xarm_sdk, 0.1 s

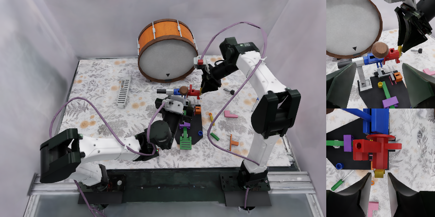R 375 -142 187, 0 70 -71, 100 -4 -4, 26. L 257 -26 265, 94 -32 9, -32 -95 0, 77. Camera -126 23 853, 51 2 -86, 0 -100 -2
right.set_servo_cartesian([375.2, -142.1, 187.4, -177.0, -44.7, 85.5])
right.set_gripper_position(248)
left.set_servo_cartesian([257.1, -25.6, 265.2, -1.8, -84.7, 163.2])
left.set_gripper_position(742)

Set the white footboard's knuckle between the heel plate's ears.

right.set_servo_cartesian([374.0, -149.3, 194.0, -176.8, -45.0, 85.2])
right.set_gripper_position(251)
left.set_servo_cartesian([270.9, 11.2, 246.8, -50.6, -85.7, 213.2])
left.set_gripper_position(748)
